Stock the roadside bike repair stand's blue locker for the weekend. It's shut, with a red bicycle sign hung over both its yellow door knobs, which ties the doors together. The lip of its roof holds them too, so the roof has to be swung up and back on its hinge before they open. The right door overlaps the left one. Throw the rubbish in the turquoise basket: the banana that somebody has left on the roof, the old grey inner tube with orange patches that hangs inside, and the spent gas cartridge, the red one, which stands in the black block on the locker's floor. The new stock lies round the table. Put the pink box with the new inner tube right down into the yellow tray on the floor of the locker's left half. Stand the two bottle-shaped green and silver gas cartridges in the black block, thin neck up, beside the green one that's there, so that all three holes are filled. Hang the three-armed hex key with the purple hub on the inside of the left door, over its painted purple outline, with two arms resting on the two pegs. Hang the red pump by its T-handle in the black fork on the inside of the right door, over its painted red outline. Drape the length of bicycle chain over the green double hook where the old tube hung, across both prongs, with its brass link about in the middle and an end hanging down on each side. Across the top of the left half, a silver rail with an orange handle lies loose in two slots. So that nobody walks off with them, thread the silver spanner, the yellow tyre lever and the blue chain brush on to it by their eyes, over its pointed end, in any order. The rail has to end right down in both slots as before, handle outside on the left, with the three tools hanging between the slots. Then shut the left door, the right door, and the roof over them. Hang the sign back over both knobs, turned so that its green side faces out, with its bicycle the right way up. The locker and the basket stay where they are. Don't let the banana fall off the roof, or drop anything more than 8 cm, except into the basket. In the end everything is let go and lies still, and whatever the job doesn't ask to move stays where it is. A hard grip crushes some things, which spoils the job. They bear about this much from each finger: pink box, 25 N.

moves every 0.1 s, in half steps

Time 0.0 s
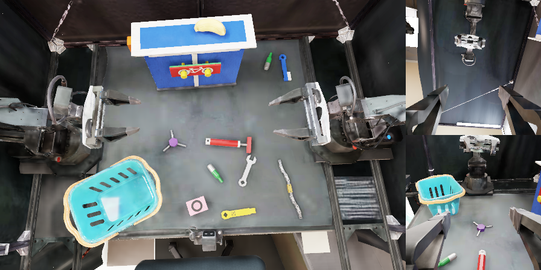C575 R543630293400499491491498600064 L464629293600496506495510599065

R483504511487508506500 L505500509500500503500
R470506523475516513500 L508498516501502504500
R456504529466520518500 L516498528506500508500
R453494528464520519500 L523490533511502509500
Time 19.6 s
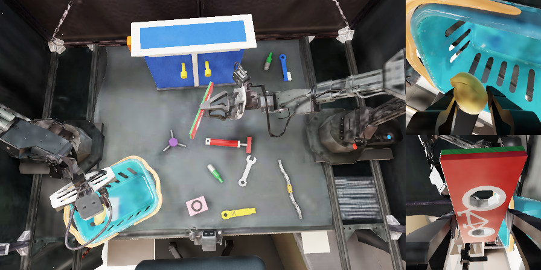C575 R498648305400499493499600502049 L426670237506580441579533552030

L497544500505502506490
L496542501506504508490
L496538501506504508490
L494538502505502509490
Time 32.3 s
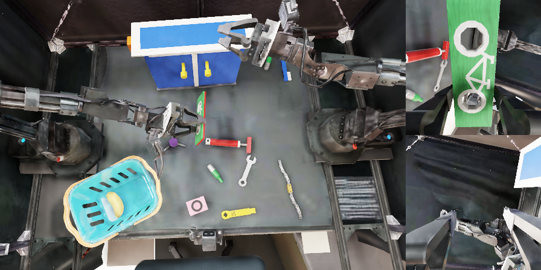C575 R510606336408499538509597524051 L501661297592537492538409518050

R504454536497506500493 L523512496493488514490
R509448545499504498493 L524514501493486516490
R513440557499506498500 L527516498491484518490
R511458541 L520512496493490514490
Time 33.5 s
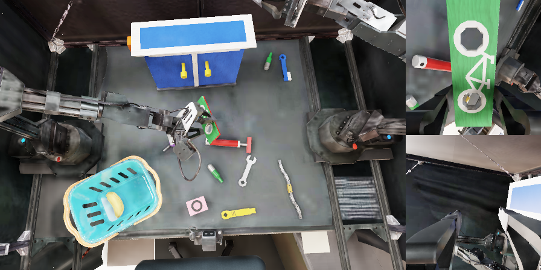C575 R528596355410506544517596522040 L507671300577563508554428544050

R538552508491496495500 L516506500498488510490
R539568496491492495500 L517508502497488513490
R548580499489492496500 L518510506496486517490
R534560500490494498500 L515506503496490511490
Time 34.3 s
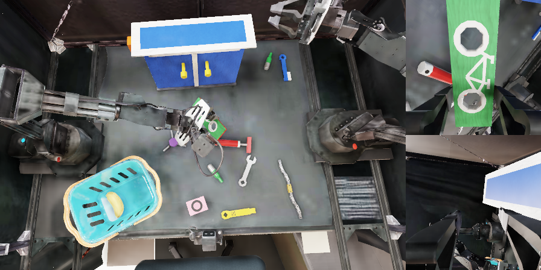C575 R542615355408509539517597518040 L509677303563576515555442560050

R526566494488498507500 L511506504493488511490
R527576488488496510500 L512504505492484512490
R532586489485498513500 L512508508490482513490
R525566495486500509500 L509504508495486509490
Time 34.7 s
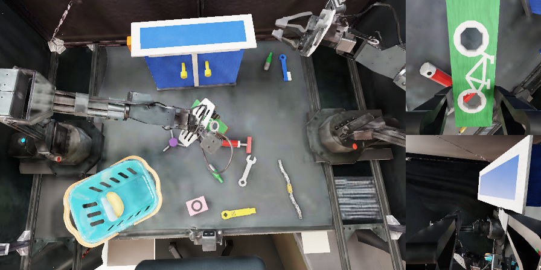C575 R548625354408505538511598515040 L510680304555582517554450568050

R515568496485500510500 L509504508493486511490
R509580495482498513500 L510504512492484512490
R508594494477500514500 L511506517490480513490
R507566496482500510500 L509502514494486508490
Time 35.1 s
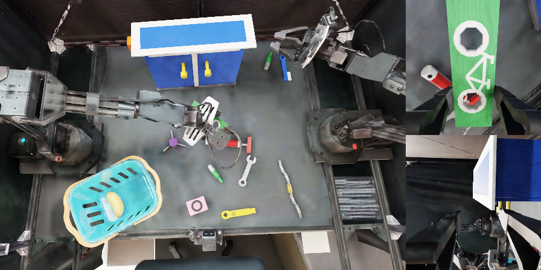C575 R549637354407502538505600508040 L510683306546587517551459576050

R475544505486498509500 L507502512493484511490
R447530518491496508500 L509504514490480513490
R433528517490494506500 L507504515490480513490
R452510508494494505500 L508508516488478517490
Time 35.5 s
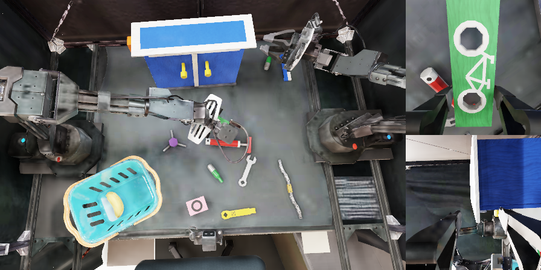C575 R543642357407501537502600503040 L510686308535592516545468584050

R477504501498496504500 L508512522485474520490
R475500505 L505512519485476520490
R467500507 L506504516489480515490
R463502505 L506500510492484509490
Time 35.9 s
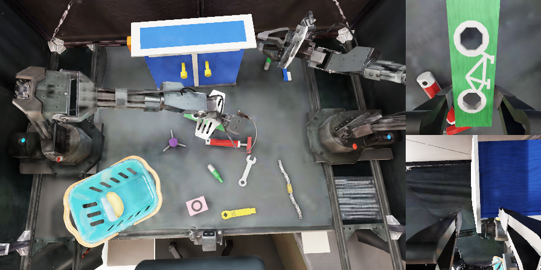C575 R539642358407500537501600503040 L510690311521597512535481591050

R466504503 L508496506494488508490
R471500503 L508494506495492507490
R479500499 L508492506
R487500497 L508494506497492503490
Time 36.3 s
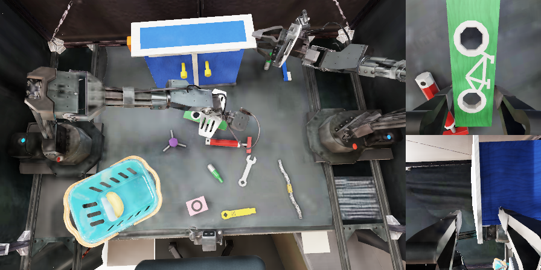C575 R536642359407500537501600503040 L510692311516598510531486594050

R492502496 L506498508495490507490
R493502495 L505498509492488509490
R492500494 L505502512491486511490
R493502495 L506496508495490507490
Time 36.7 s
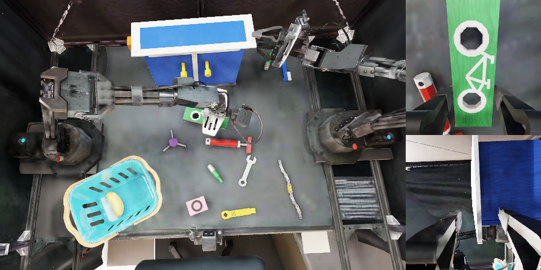C575 R535642359407500537501600503040 L510694312508600505525493597050

R493502495 L507488505
R496500498 L507486502
L508484501
L508484501
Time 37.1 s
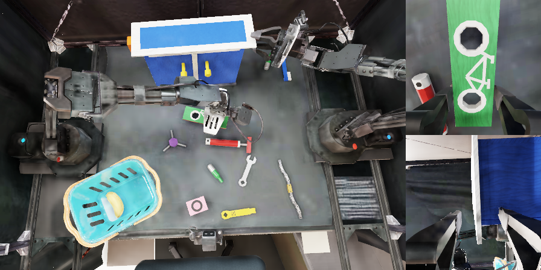C575 R535642359407499536500600503040 L509694313507600505523494597050

L507484499
L506486501
L504490499
L506490501
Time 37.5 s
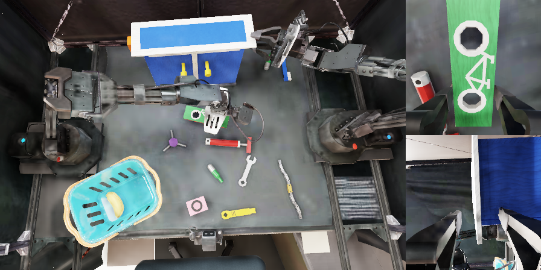C575 R535642359407499536500600503040 L510693313508600505523493597050

L503494500
L502494499
L500496497
L502496499
L500498500
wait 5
R500500497 L498512501492492509490
R502502499 L497528503484482518490
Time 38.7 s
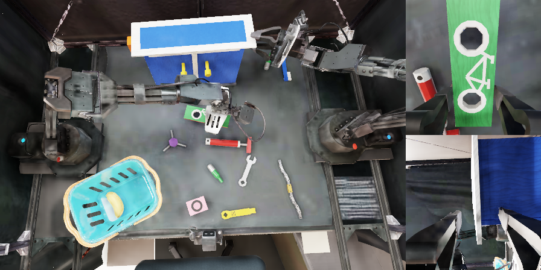C575 R535642359407499536500600503040 L511692312506600503522495597050

R502500499499500498472 L497562505487486516490
R502500499499500498472 L492588509492490512490
R502500499498500501485 L492578509496496508490
R501486502484502500500 L490552503498496507490
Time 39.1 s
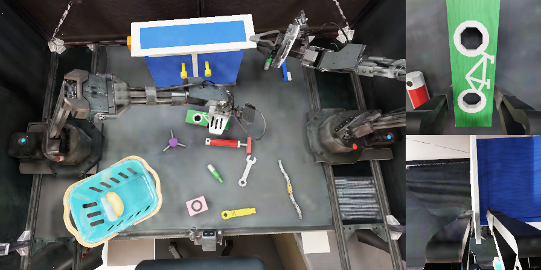C575 R535643359407500536501600503013 L511700313502600500518500598050

R501472502467500498500 L487534503498498504490
R499464506461500496500 L487528503498498504490
R502464509461502494500 L487524503498498504490
R503464513462502492500 L487520503498498507490
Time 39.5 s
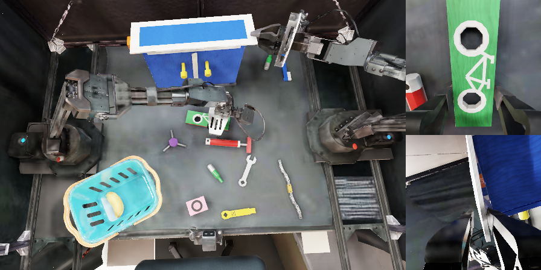C575 R534638359407511534502596473013 L511702313502600500518500598050

R504462517464502494500 L488518502498498507490
R502464522464502494500 L490516503
R502466524461502494500 L495510504
R503468529461502494500 L497506503498498501515
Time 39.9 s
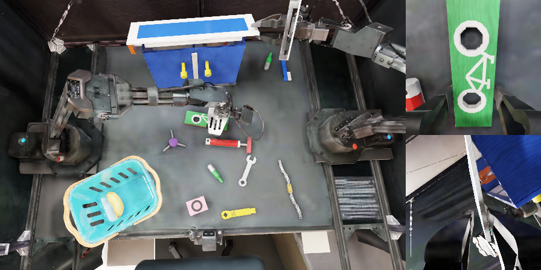C575 R534632361407523528505585448013 L510704313500600499517501599051

R504470530464502494500 L497506503498498501515
R504474533461502494500 L498482501500498500512
R504474536461504494500 L498458504
R504476539461504494500 L502436506
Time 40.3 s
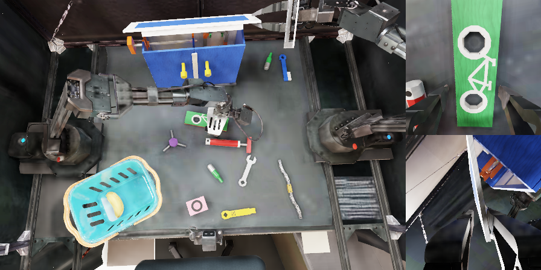C575 R533628364407532521507568427013 L509702312498600498517502599064

R504478539458504493500 L508418506
R504482539464504494500 L502404506502502490494
R505486537469504494500 L492400506503502487494
R505488535472504497500 L487398506503504487500
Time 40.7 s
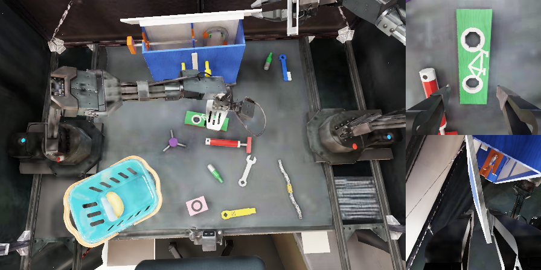C575 R533625367408538513509551415013 L509691313501600499517501599059

R505490535472504497500 L471406506502506493492
R505492537472504497500 L461412506500508497492
R505492537472504497500 L455414506499508498500
R506492529480506498500 L470440504
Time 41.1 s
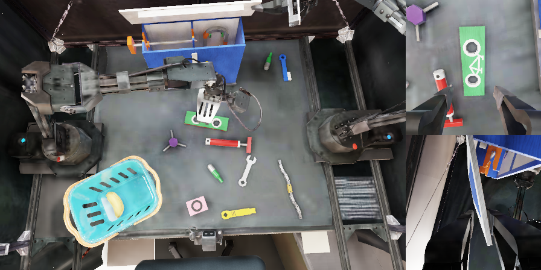C575 R532624371409542505511534406013 L503675315503600499521501598052

R506494529480506498500 L467444504499506498493
R506492532477506498500 L459440503498510501493
R505492535472506497500 L450426505498512501500
R506494529482506500500 L464444504497508500500
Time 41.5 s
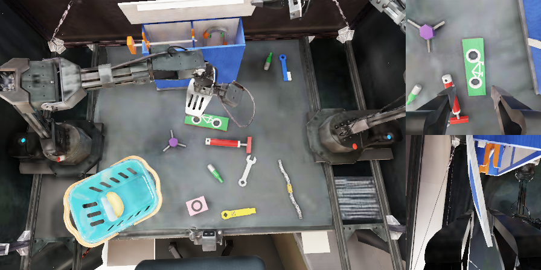C575 R532623374410543500511521403013 L497667315502600498525502597045

R506494529482506500500 L463450505496508501493
R506494532476506499500 L454444504497510503493
R504496533472504497500 L444432508497512503500
R506496529480504498500 L461452504497510503500
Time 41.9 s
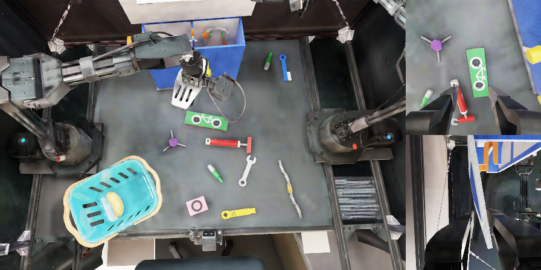C575 R532623377411544493511506401013 L489657317500600495531504595039

R505494527480504498500 L461452504497508500500
R504494530476506499500 L453446503497510500500
R504498533472506497500 L444434505497510500500
R506496526482506500500 L460454502498506501500
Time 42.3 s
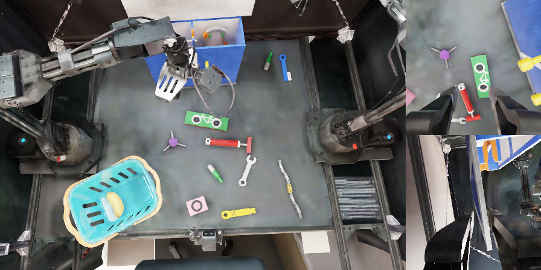C575 R532623380411544488510493401013 L482649317499600494536506593039

R506496526482504500500 L461456504499504498500
R505498527476504499500 L456448503497506497500
R504496530470506499500 L445438506499506496500
R505496525479506499500 L463456505
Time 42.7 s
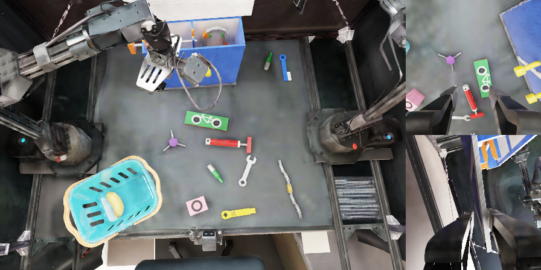C575 R532624383412544481510478403013 L474639319501600494539505592039

R506494516490504501500 L464458504501502494500
R503492510 L460452502502500490500
R503490510 L450438505504498486500
R505490509498506501500 L467460504502500490500
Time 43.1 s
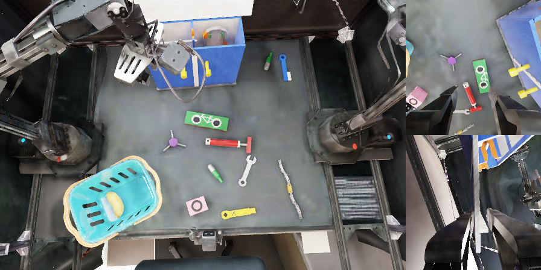C575 R532624384412544480510476404013 L467629320508600496538501592039

R505492509 L483484501
R504494507
R502492506 L500504497
R501494502 L500506500
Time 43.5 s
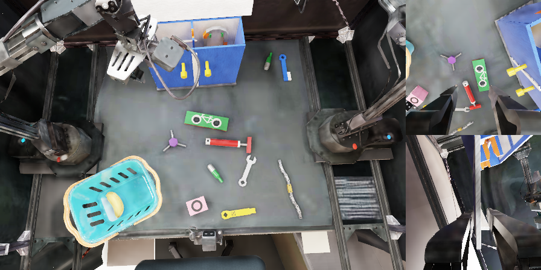C575 R532624385412543481509475404013 L466628320509600496538500592039

R511490501501500502513 L499504498
R521488503501500502513
R546476508501500502507
R561464511
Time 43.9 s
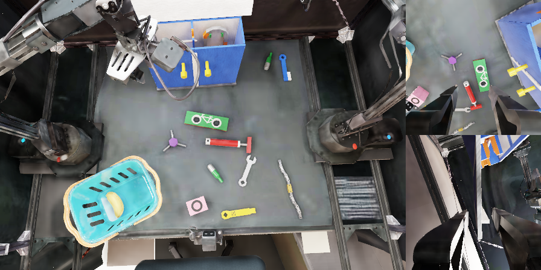C575 R537622386411542481508474404025 L465628320509600496539500592039

R550470507
R538474476509492489500
R529474444515482480500
R520476446514484483500
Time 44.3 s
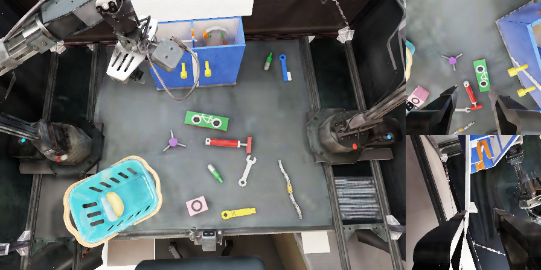C575 R545617383415549480511479403025 L465628320509600496539501592039

R503488438514484483505
R487496425515482480505
R484498428513482481500
R477506425512482480500
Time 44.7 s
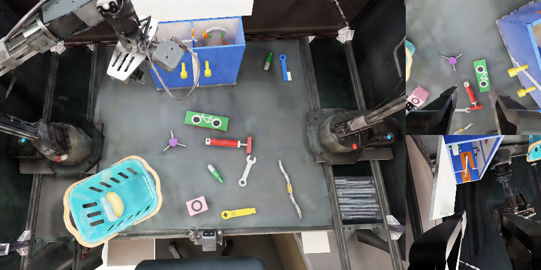C575 R543615373422559478518487402030 L465628320509600496539501592039

R476514424512482477500
R475514432512482480500
R469516432512482480500
R462518433515482477500
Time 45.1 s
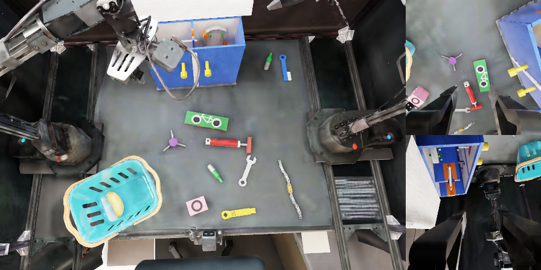C575 R539616362432569476526492404030 L465628320509600496539501592039

R465514443512484480500
R456514448515482480506
R451518450518482477506
R451522457515482480500
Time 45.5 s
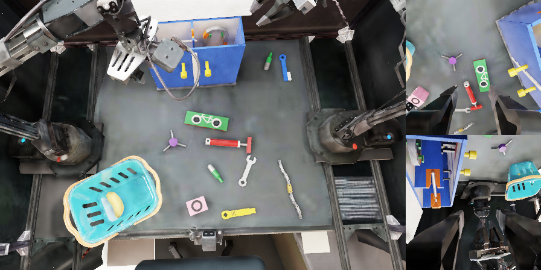C575 R531617352443579476534496406035 L465628320509600496539501592039

R443528466515482480500
R435536479515482477500
R442534481513484478500
R443540491513482478500
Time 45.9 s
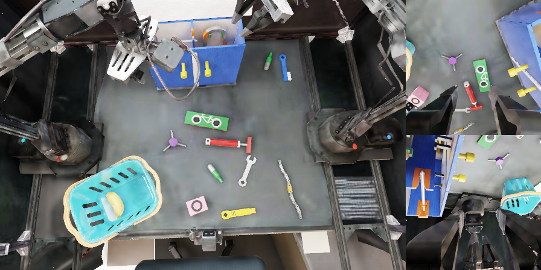C575 R521621348454586478543500410035 L465628320509600496539501592039

R447544505515484480500
R450544508515484480500
R467530504511488485500
R478532505508490488500
